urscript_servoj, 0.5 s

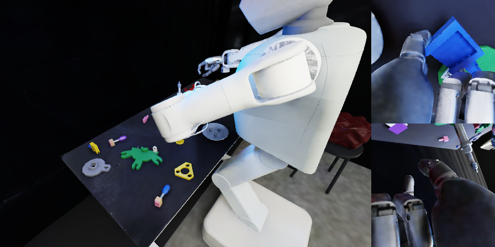R joints 84 -66 -12 87 -75 -16 10, 536 -241 183, 27 58 -77, -96 12 -24, 19, tips -45 -80 199, -43 -106 199, -26 -75 100, -5 -78 93, 13 -85 83. L joints 67 -38 -5 105 -117 31 -40, 406 64 46, 13 24 -96, 95 -32 4, 62, tips -50 62 199, -52 136 200, -25 77 99, -4 79 94, 15 84 84. Camera -80 660 622, 51 -60 -62, -77 -64 0
servoj([1.4591, -1.1455, -0.2090, 1.5131, -1.3094, -0.2722, 0.1695]) # right
rq_move(205) # right
set_thumb([-0.045, -0.080, 0.199]) # right
set_index([-0.043, -0.106, 0.199]) # right
set_middle([-0.026, -0.075, 0.100]) # right
set_ring([-0.005, -0.078, 0.093]) # right
set_little([0.013, -0.085, 0.083]) # right
servoj([1.1660, -0.6640, -0.0888, 1.8259, -2.0488, 0.5488, -0.6896]) # left
rq_move(91) # left
set_thumb([-0.050, 0.062, 0.199]) # left
set_index([-0.052, 0.136, 0.200]) # left
set_middle([-0.025, 0.077, 0.099]) # left
set_ring([-0.004, 0.079, 0.094]) # left
set_little([0.015, 0.084, 0.084]) # left

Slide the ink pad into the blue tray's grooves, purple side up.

rq_move(198) # right
set_index([-0.042, -0.106, 0.198]) # right
set_middle([-0.026, -0.076, 0.100]) # right
servoj([0.9160, -0.6244, 0.1868, 1.8164, -2.2018, 0.7031, -0.6727]) # left
rq_move(115) # left
